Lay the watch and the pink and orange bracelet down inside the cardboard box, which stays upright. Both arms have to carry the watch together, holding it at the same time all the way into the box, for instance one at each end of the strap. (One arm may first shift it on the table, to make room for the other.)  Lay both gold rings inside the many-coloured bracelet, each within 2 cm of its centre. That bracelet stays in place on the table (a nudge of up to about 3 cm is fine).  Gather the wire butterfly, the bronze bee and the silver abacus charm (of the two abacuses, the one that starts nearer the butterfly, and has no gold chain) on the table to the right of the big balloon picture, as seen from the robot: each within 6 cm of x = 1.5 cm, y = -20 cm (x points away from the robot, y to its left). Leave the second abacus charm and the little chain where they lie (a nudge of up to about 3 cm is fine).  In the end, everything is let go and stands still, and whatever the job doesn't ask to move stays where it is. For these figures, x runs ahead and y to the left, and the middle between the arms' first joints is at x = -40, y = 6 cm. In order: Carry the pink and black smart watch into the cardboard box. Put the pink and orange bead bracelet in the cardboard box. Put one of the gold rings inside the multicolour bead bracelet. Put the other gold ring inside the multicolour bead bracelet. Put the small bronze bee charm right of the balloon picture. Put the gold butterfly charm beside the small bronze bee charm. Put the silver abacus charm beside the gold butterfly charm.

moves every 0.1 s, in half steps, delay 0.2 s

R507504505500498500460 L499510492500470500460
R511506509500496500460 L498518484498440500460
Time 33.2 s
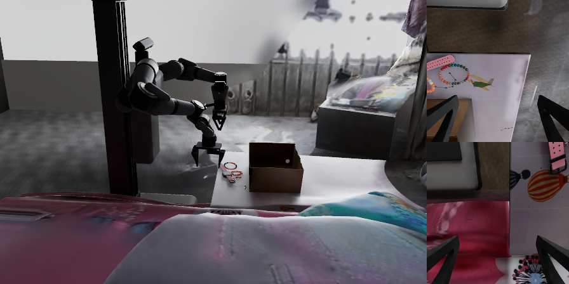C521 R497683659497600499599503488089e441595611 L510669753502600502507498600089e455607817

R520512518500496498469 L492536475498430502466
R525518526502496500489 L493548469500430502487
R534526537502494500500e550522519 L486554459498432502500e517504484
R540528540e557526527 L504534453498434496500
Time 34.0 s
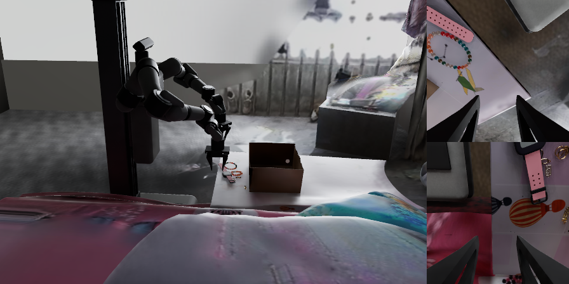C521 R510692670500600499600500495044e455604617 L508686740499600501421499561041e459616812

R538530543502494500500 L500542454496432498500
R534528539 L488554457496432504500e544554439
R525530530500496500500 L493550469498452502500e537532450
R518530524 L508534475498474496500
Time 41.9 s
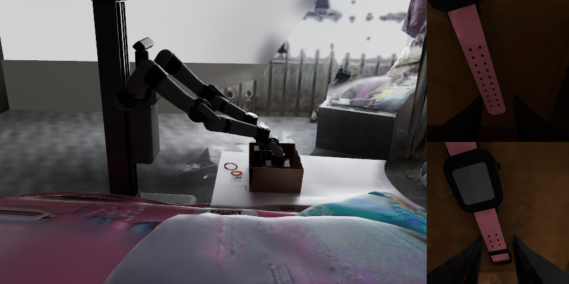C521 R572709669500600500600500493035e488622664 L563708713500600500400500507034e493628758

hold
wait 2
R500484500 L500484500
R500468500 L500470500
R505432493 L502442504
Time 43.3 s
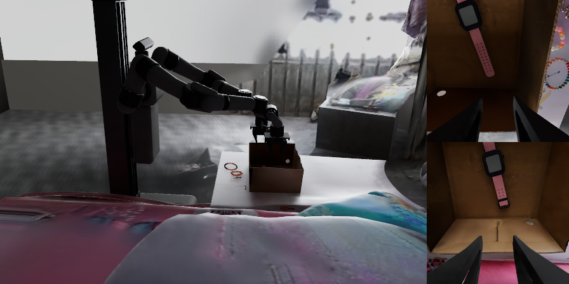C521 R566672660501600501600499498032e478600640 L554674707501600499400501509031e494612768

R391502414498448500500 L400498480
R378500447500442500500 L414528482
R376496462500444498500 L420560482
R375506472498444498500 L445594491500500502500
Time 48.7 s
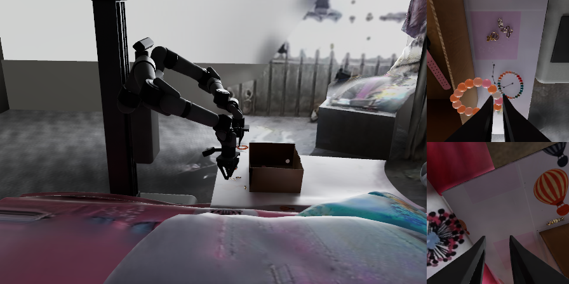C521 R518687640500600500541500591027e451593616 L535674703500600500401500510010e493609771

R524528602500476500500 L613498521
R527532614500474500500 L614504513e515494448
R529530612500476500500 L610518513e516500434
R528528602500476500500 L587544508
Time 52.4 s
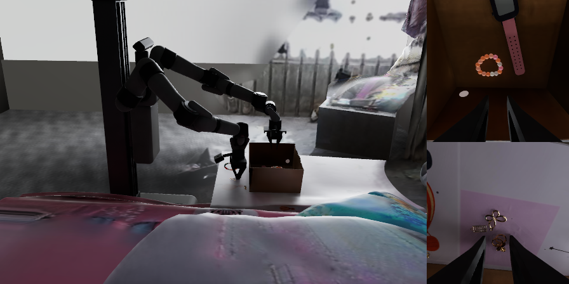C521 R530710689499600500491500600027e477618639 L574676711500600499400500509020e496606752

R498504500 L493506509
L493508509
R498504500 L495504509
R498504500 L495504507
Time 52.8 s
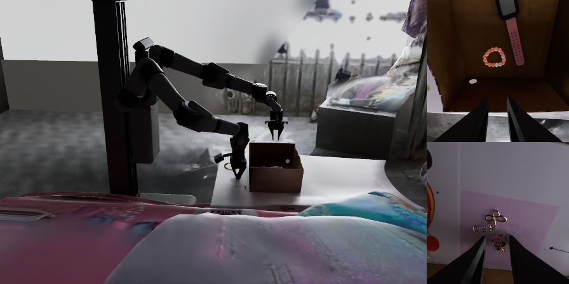C521 R530710689499600500491500600027e477618639 L575671711502600500400502509020e496602753

R498504500 L497504506
L498502504
L498502502
hold
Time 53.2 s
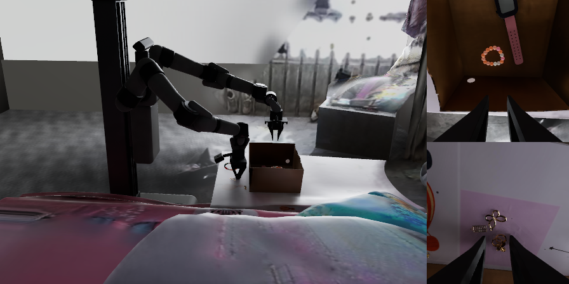C521 R530710689499600500491500600027e477618639 L574671712501600500400501509020e496602753

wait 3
R498496500
R498492500
R500492500
R502492498
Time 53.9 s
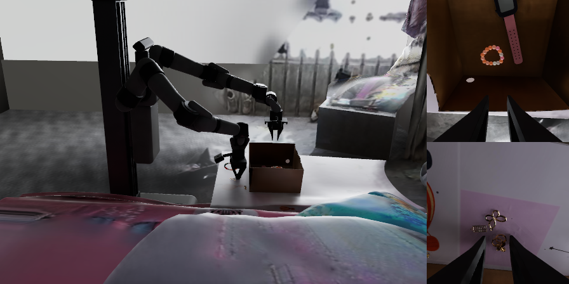C521 R530710689499600500491499600027e477618639 L574672712501600500400501508020e496602754

R502494498
R502496498
R502496496
R502496496
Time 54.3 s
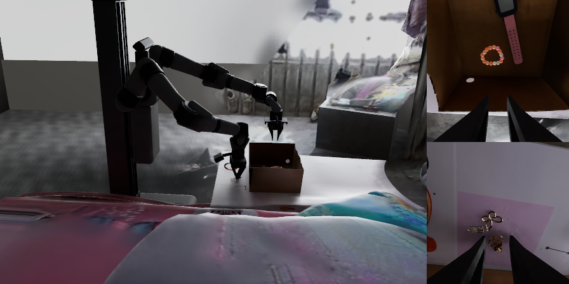C521 R530710689499600501491499600027e477618639 L574672712501600500400501508020e496602754

R502496498
R502498496
R502498496
hold
hold
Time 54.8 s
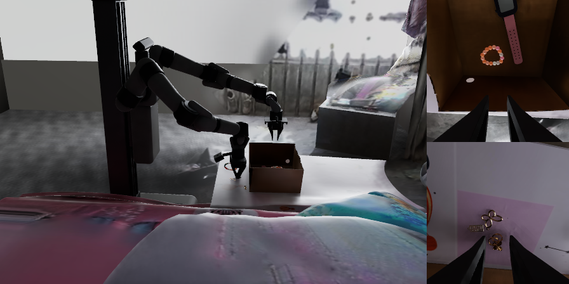C521 R530709689499600501492499600027e477617639 L574672712501600500400501508020e496602754

hold
R500500500500500500482 L482498520
R500502500500500500482 L465498538
R500500500500500500492 L447494579
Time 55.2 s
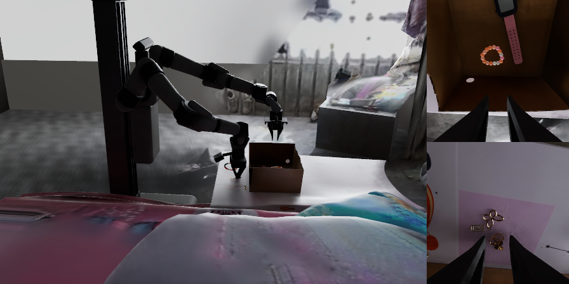C521 R530709689499600501492499600018e477617639 L572672712499600500400500509020e495601758

L436486605
R500496500 L427484620
R500490500 L431484617502496496500
R502478500 L428486611
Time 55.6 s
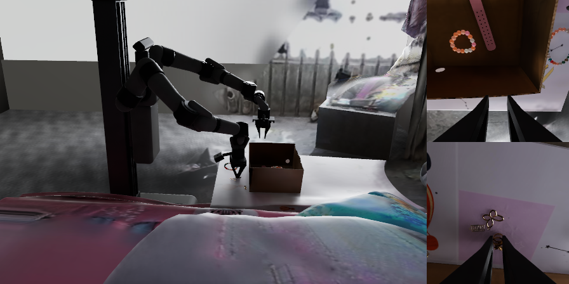C521 R530709689499600501492499600011e477617639 L556673728498600500400498509020e489598778

R502468500 L424486610
R502478498 L424486610501498494500
R502492498 L426484610501498494500
L444486584
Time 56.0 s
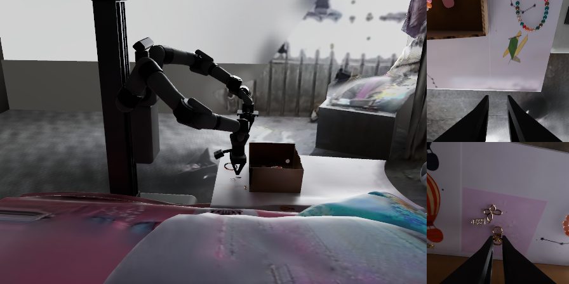C521 R530705689499600501492499600011e477615638 L541672747498600500400498508020e477591796

L462486562
L486488525
L500490504
L510490497
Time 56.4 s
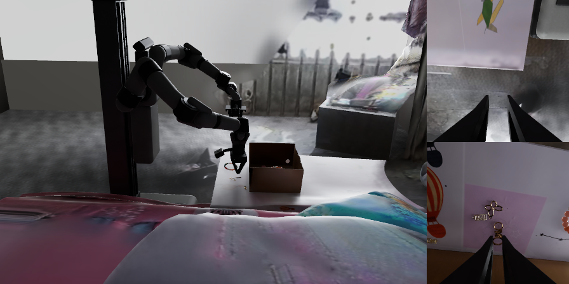C521 R530704689500600501492499600011e477614638 L529671763498600501400498506020e463584806

L509492493
L509492493
L509492493
L508494495
L504496496
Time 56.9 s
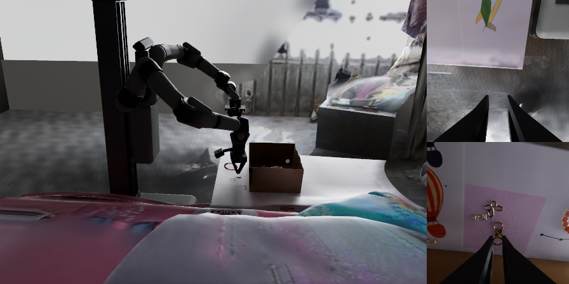C521 R530704689500600501492499600011e477614638 L529671763499600501400499507020e462584806

hold
hold
hold
hold
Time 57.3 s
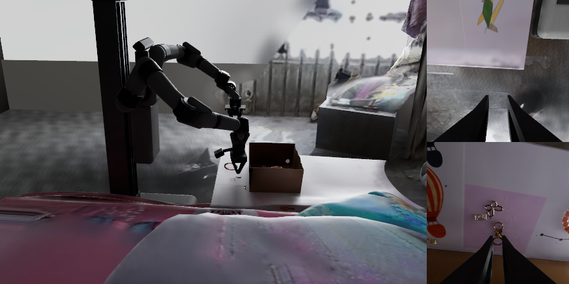C521 R530704689500600501492499600011e477614638 L530670763500600501400500508020e461583806

R496492518 L502500516
R494486537500496500500 L501500530
R490484565 L499500548
R492480587502496498500 L498502562
R487486594504494498500 L497502553
R488494586502492498500 L498504538
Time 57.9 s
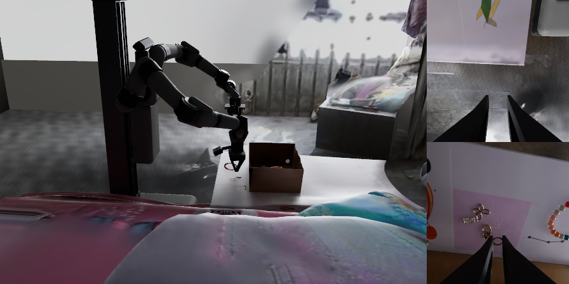C521 R528702698499600499491500600011e478614641 L529669769500600499400500509020e458582807

R489498573 L496506517
R489498573502496500500 L495506509
R492508559502496500500 L497506506
R491518549502496502500 L495506507
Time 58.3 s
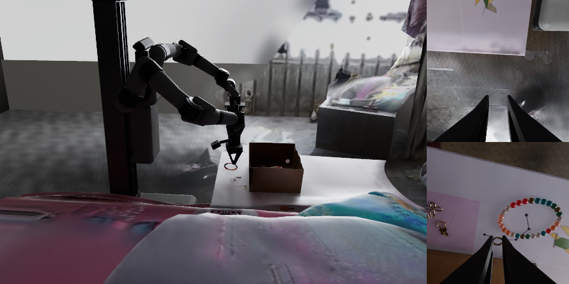C521 R526701711500600500487500599011e481616647 L530669773501600500400501508020e456581808

R493528533500496502500 L495506507
R496530522500496500500 L496504504
R497528514
R497524510
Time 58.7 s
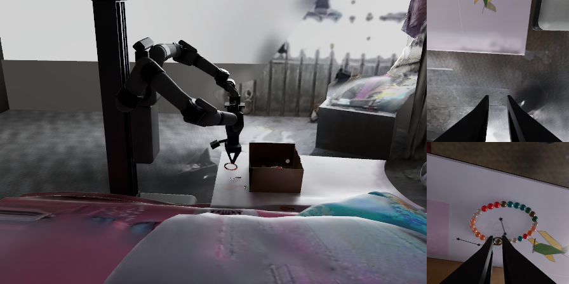C521 R525705719500600499485501599011e483619653 L529670773500600500400500508020e456582808

R497516508
R497510508
R497504508502498500510
R499502506502498500510
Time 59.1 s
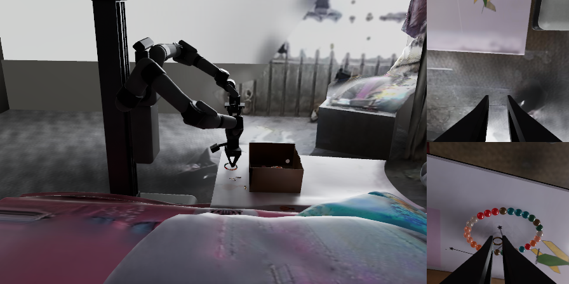C521 R525709719500600499484501599011e483621654 L529670773500600500400500508020e456582808

R499500506502498500507
R499500506
R499488506
R497474506
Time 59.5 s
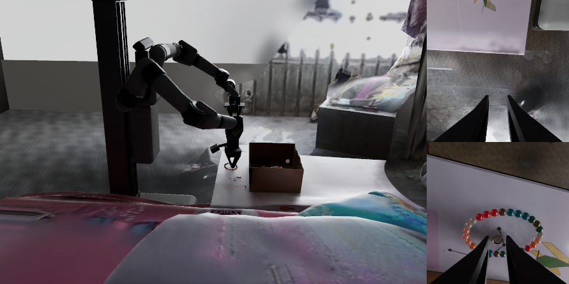C521 R525709719500600500484500599020e483621654 L529670773500600500400500508020e456582808

R501458486
R510450461500498500500
R518470418
R518488398498498498500
R518498398
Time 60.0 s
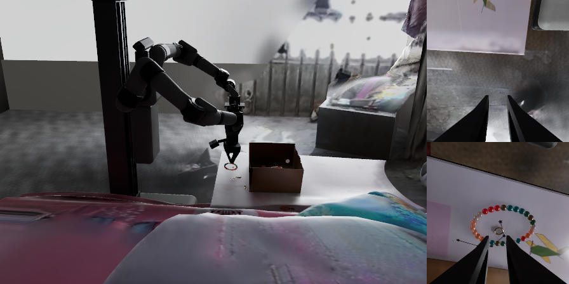C521 R524703716499600501482499598020e482617650 L529670773500600500400500508020e456582808

R515496410
R515498430
R512504437500498500500
R508516459
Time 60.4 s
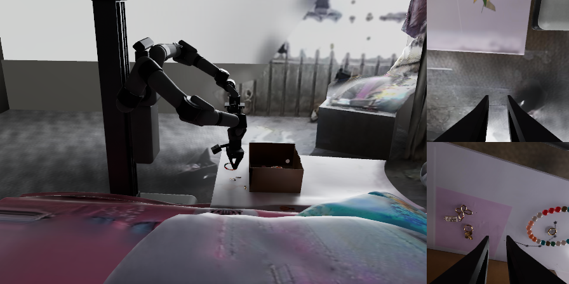C521 R527702696499600500481500598020e479614642 L529670773500600500400500508020e456582808

R507526471
R501524490
R498518498
R500506502
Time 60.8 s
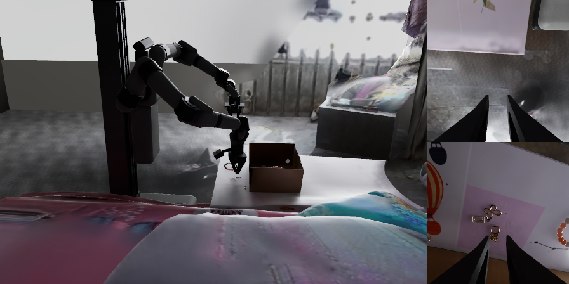C521 R529706689499600499480501598020e478614640 L529670773500600500400500508020e456582808

hold
R502498504
R502498504
R502498504
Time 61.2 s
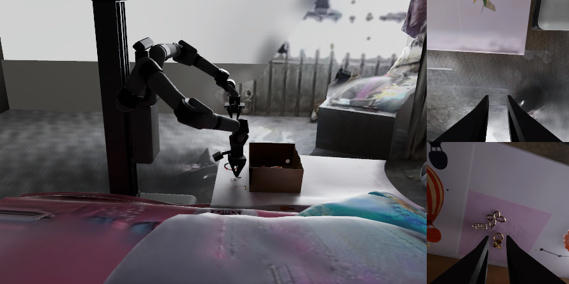C521 R529707689499600500480500598020e477615640 L529670773500600500400500508020e456582808

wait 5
R502508502
R502514502
R500514502
R498512502
R500508502
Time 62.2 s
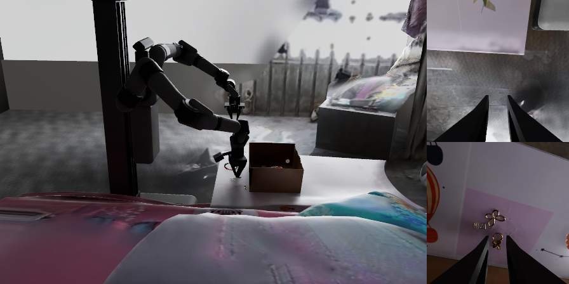C521 R529709690499600500480500598020e478616640 L529670773500600500400500508020e456582808

R500506500
R500504500
hold
R500504500500500500489
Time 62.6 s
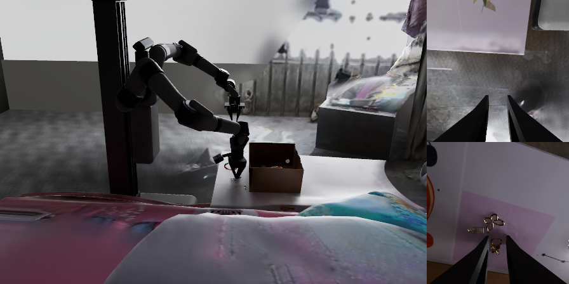C521 R529710690499600500480500598020e478617641 L529670773500600500400500508020e456582808

R500504500500500500489
R500504496500500498494
R499504494
R500496496
